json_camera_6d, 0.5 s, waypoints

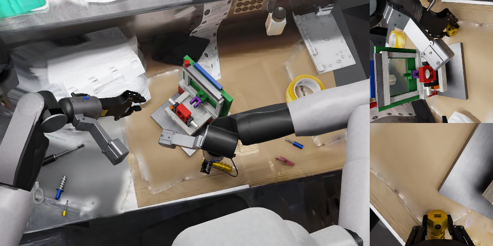R 66 114 1095, -3 29 96, 33 -90 28, 32. L -122 -50 983, 64 -11 76, -54 64 55, 22. Camera 1099, 0 -30 -95
{"right": {"position": [0.066, 0.114, 1.095], "rotation": [-0.943, -0.325, 0.070, 0.331, -0.900, 0.282], "gripper": 0.032}, "left": {"position": [-0.122, -0.050, 0.983], "rotation": [0.546, 0.758, -0.357, -0.535, 0.644, 0.547], "gripper": 0.022}}

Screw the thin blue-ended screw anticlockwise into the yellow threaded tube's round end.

{"right": {"position": [0.041, 0.094, 1.039], "rotation": [-0.904, -0.427, -0.032, 0.386, -0.845, 0.371], "gripper": 0.000}, "left": {"position": [-0.184, 0.044, 0.965], "rotation": [0.541, 0.754, -0.372, -0.526, 0.649, 0.550], "gripper": 0.022}}
